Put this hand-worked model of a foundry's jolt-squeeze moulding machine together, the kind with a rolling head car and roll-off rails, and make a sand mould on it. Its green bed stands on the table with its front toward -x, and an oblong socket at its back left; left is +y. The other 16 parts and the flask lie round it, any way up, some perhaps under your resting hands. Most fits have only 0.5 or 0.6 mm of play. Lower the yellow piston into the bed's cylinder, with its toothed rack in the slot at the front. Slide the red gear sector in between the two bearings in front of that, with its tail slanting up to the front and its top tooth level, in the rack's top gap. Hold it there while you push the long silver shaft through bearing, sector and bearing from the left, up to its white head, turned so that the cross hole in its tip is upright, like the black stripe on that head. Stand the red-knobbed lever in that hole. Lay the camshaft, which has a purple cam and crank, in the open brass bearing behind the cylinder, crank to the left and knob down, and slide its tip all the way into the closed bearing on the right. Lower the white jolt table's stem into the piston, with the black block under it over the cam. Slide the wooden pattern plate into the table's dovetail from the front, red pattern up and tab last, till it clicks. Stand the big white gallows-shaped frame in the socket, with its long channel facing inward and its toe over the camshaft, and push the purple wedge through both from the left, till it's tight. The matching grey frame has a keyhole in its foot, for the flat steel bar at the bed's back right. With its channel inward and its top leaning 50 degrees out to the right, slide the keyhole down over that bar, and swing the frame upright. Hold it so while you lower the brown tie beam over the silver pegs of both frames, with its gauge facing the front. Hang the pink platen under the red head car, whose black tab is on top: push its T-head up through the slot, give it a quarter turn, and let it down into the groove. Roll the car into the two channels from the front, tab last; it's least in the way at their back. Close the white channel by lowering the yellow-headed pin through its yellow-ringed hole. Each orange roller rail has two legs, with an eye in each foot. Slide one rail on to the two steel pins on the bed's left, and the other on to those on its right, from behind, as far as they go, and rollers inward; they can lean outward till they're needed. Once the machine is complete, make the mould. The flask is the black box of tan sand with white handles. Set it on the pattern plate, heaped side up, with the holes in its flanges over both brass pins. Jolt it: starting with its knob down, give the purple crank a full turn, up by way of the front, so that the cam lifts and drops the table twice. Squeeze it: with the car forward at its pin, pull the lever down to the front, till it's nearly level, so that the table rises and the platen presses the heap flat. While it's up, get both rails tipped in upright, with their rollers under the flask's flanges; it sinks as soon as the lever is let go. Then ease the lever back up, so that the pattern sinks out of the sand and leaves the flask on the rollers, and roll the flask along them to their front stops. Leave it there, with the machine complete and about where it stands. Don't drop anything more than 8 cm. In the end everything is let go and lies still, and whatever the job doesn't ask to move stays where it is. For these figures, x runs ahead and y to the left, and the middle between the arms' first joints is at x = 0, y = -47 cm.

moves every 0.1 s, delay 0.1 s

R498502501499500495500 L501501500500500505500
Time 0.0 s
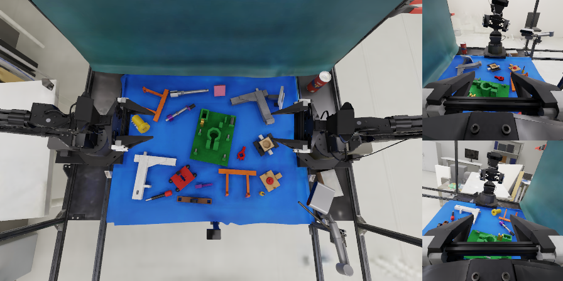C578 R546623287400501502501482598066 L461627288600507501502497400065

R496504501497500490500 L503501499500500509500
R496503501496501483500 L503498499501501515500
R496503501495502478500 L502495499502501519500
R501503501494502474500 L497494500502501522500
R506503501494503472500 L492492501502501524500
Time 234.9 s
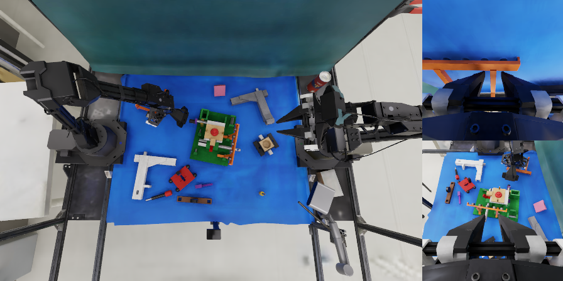C578 R551627287418558502502499600023 L435698325447583515473500404015

L500500500500501500485
L501499500500501500492
L500500500500500500492
L500500500500500500492
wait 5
L500487500
L501475500
L516471497503503489492
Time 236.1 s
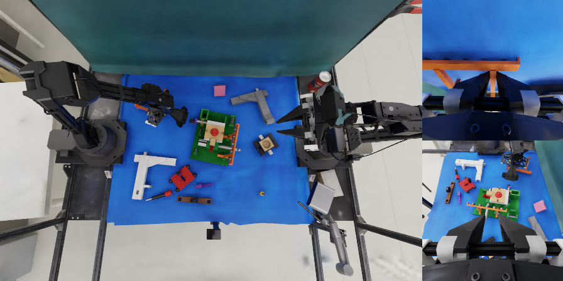C578 R551627287418558502502499600023 L434697325445582515473500404009

L533473495506507477492
L550479488508511466492
L558484480508513461492
L561482473505514458492
L562477468503515456492
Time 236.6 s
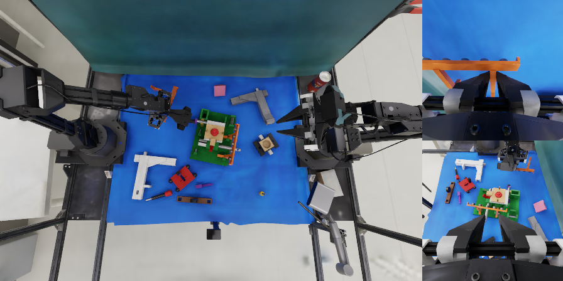C578 R551627287418558502502499600023 L453687319491596528465523409009

L558470461500514457492
L555463456497515457492
L548458451495516459492
L542454448493515460492
L533452444490516462492
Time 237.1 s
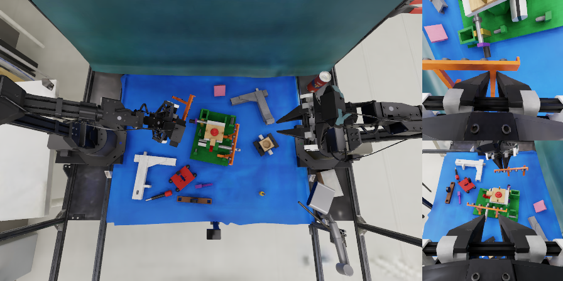C578 R551627287418558502502499600023 L474673300553582519467541415009

L526450442488516462492
L517447442484516463492
L509446441482518463492
L500455449480517467492
L493463457478515470492
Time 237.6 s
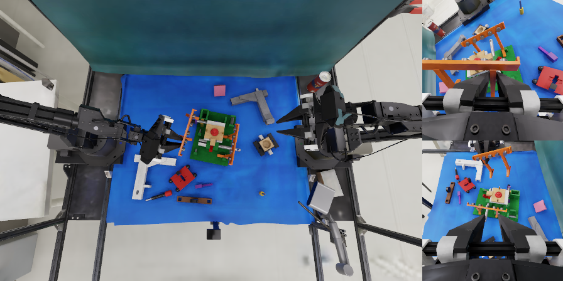C578 R551627287418558502502499600023 L480655278587548490468539414009

L492491484478507480492
L494514509478500489492
L494536532479493499492
L494545542480489504492
L493541536484489505492
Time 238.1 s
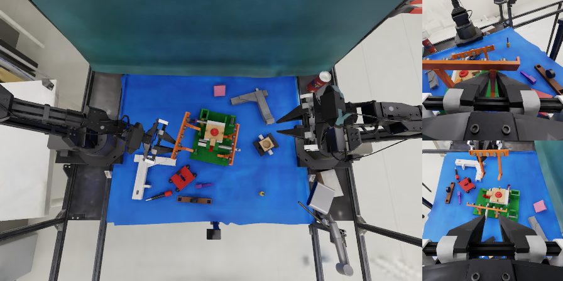C578 R551627287418558502502499600023 L476661279594524476472514405009

L492533528486491504492
L496524515491494502492
L500518508494496500492
L504516504497498499492
L506515501
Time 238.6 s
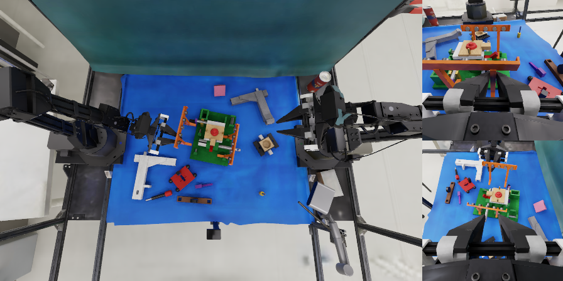C578 R551627287418558502502499600023 L475672286595526481480500402009

L506512501
L508508501
L508505500
L507503499
L506500500
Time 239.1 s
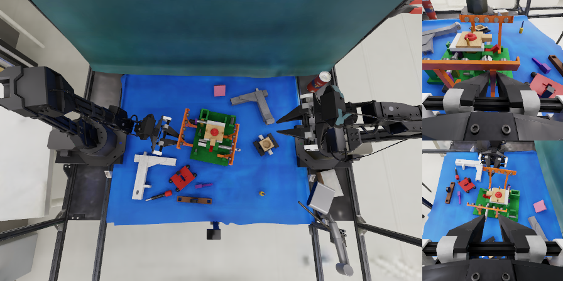C578 R551627287418558502502499600023 L476678286595527481481498402009

L505497500
L504496501
L504496500
L504497500
L504497500
L502497500
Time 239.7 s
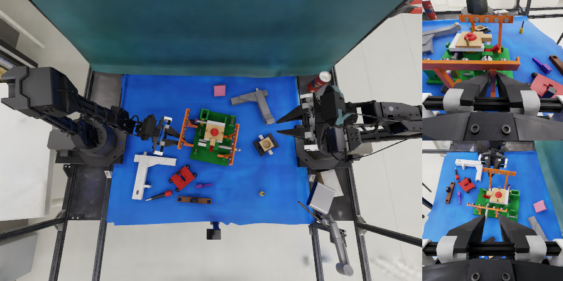C578 R551627287418558502502499600023 L477678286595525481481499402009

L502498500
hold
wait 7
L501500500
L502501500
L503501500
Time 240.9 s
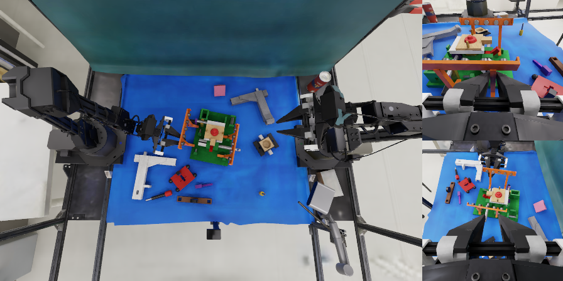C578 R551627287418558502502499600023 L478678286595524481481499402009

L504500499
L503501499
L503501499
L505501499
L506501499
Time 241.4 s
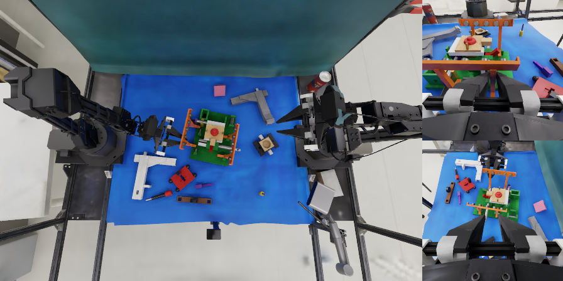C578 R551627287418558502502499600023 L479677286595524481481500402009

L508502498
L509502499
L510502498
L511501498
L507501499
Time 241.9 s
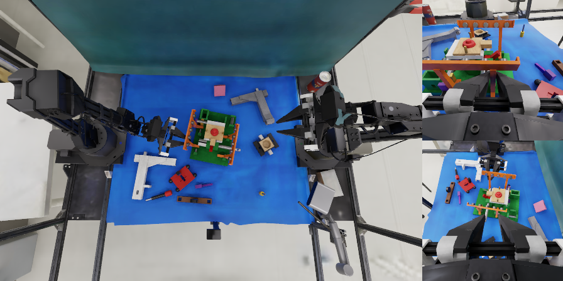C578 R551627287418558502502499600023 L483678285595524481481500402009

L507501499
L507501500
L507501499
L506501499
L507500499
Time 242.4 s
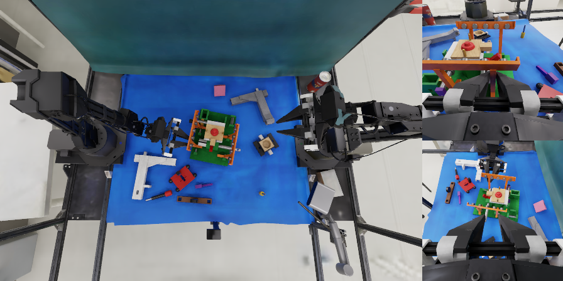C578 R551627287418558502502499600023 L486678285595524481481500402009

L506500499
L505499500
L503500500
L502501500
hold
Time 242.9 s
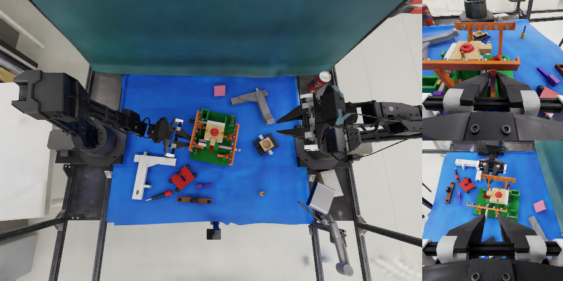C578 R551627287418558502502499600023 L488678284595524481481500402009

hold
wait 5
L500499500
L499500499
L499500498
L499500498
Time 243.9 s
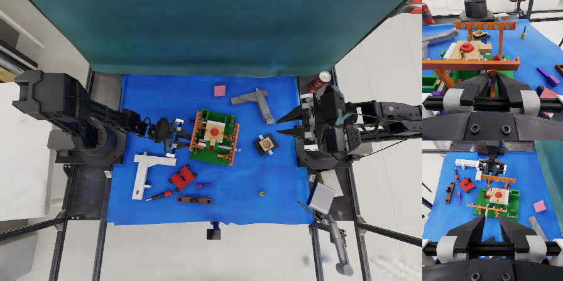C578 R551627287418558502502499600023 L488678284595524481481499402009

L499500497
L498500498
L499500498
L498500498
L498500497
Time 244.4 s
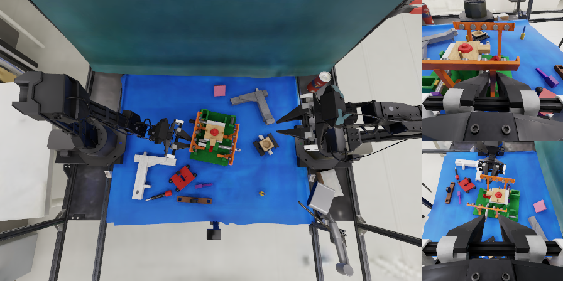C578 R551627287418558502502499600023 L488678283595524482481499402009

L498500497
L497500496
L497500496
L497500495
L497500494
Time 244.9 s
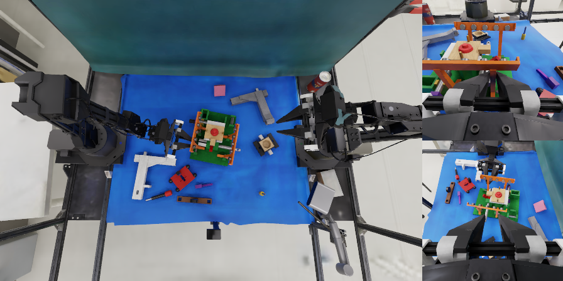C578 R551627287418558502502499600023 L489678283595524483482499402009

L496500493
L496500492
L496501493501503501492
L496500493
L496500494
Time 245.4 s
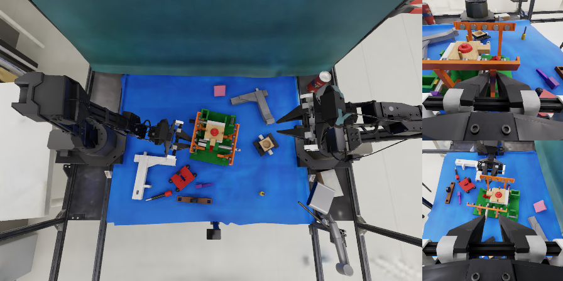C578 R551627287418558502502499600023 L489678283595525483482499402009

L497499495
L497499495
L497500496
L498500496
L499500497
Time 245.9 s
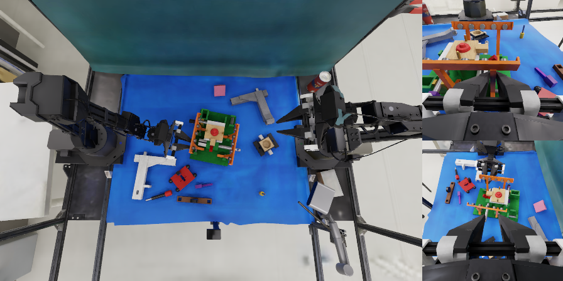C578 R551627287418558502502499600023 L488678281595525481480500402009

hold
L501499504
L500500504
L501500504
L501500504
L500500503
L501499502
L501500502
L501499502
L501500502
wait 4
L501499502
hold
hold
hold
L499501499
L499500498500500499492
L498501495500500498492
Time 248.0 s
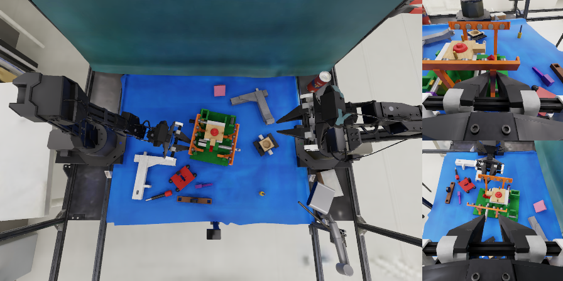C578 R551627287418558502502499600023 L488678281595525481480499402009

L497501492
L497500491500500497492
L496500489500501497492
L496501490
L497501490
